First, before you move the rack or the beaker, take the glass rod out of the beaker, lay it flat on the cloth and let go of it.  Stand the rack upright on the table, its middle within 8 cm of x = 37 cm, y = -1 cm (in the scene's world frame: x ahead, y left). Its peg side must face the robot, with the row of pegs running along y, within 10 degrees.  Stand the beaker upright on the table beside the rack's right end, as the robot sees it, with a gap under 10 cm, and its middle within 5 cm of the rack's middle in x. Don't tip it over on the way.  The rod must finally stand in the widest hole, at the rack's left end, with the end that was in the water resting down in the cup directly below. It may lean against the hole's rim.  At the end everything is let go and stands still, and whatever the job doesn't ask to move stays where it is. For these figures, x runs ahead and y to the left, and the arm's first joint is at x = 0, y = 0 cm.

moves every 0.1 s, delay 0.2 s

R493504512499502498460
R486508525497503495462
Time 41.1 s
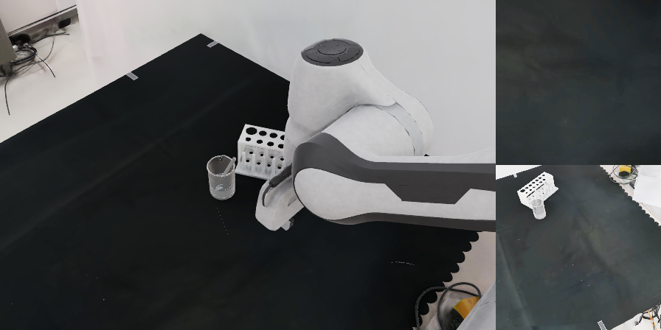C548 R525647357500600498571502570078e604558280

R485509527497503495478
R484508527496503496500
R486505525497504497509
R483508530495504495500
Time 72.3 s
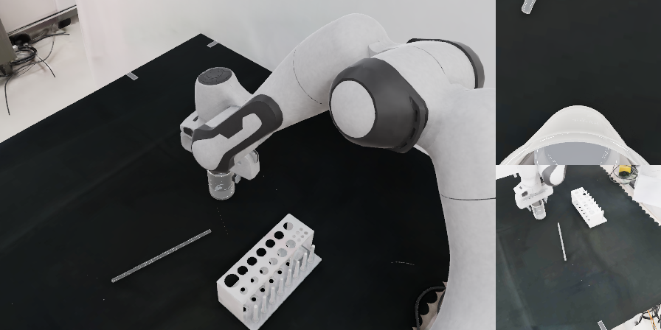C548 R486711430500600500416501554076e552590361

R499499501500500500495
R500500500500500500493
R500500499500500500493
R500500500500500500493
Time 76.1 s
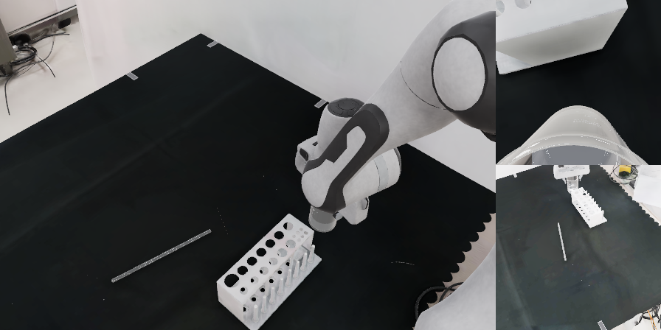C548 R547708403500600499445501584065e574565342

R501505499
R501507500
R501505501
R500502501500501500514
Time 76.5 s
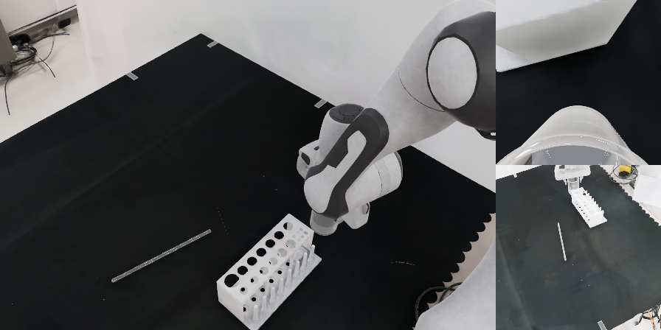C548 R548710403500600500446500584065e573566344

R499501500500501500513
R499501500500500500510
hold
hold
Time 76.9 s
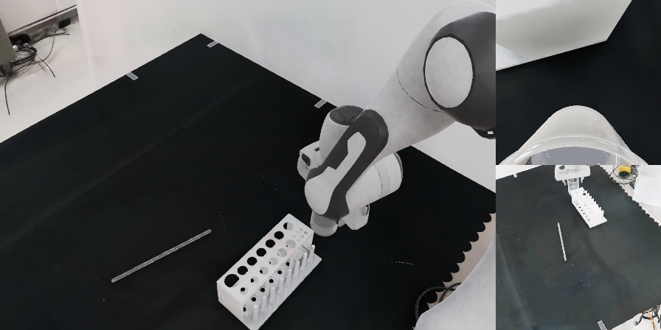C548 R547711403500600500446500584077e573566344

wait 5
R500487500
R500475500
R491461497498500502495
R482457494497500504495
R470474492496500505493
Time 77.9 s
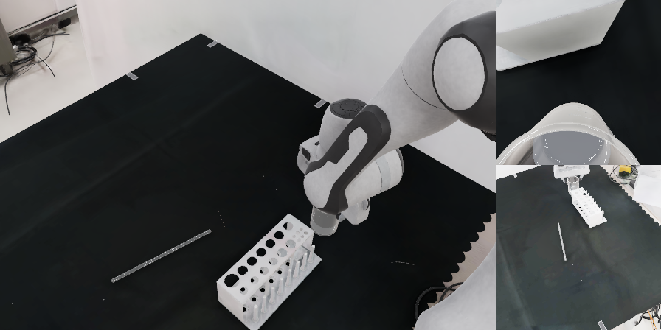C548 R546703403500600500446500584075e574563339

R466490492496500505493
R464501493496500505493
R464501495496501505493
R465499495496501505493
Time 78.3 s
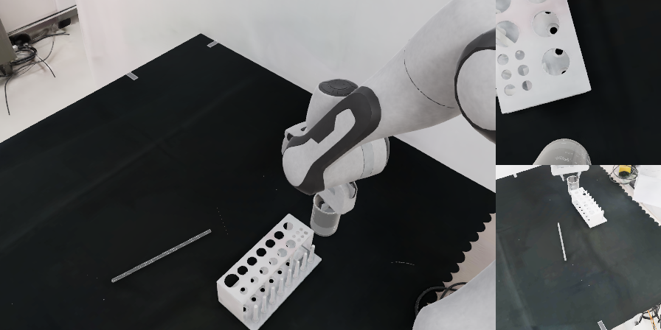C548 R533696400493600495446500584056e573560333

R464501494496500505493
R464502494497500505493
R464502494497500505493
R464502494497500505493
